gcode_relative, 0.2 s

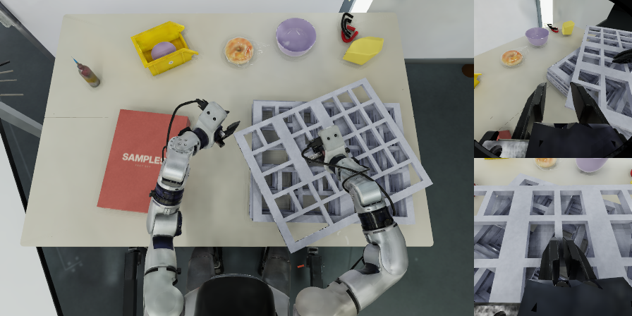R 403 -201 110, 70 34 -63, 42 -91 -2, 8. L 446 25 168, 62 -65 -44, -72 -69 1, 35. Camera 149 2 880, 26 1 -97, 1 -100 -1

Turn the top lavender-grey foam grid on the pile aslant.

T1 G91 G1 X-7.2 Y5.1 Z0.0 A0.2 B0.3 C7.4 S0.0
T2 G91 G1 X-3.1 Y-18.0 Z-3.7 A1.0 B0.6 C-0.2 S35.2
